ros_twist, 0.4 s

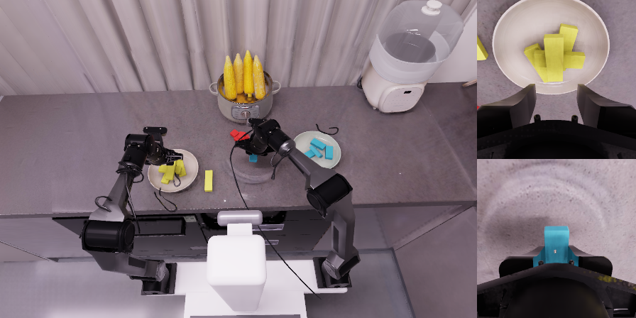R 400 -54 84, 30 15 -94, 6 98 17, 28. L 353 272 125, 37 0 -93, 7 100 2, 49. Camera -180 -1 913, 56 1 -83, -3 -100 -3

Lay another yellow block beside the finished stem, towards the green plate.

right_twist: {linear: {x: -0.115, y: 0.173, z: -0.020}, angular: {x: 0.08, y: 0.07, z: 0.08}}
right_gripper: {position: 0.000}
left_twist: {linear: {x: 0.001, y: -0.004, z: -0.143}, angular: {x: 0.00, y: 0.42, z: 0.05}}
left_gripper: {position: 0.050}
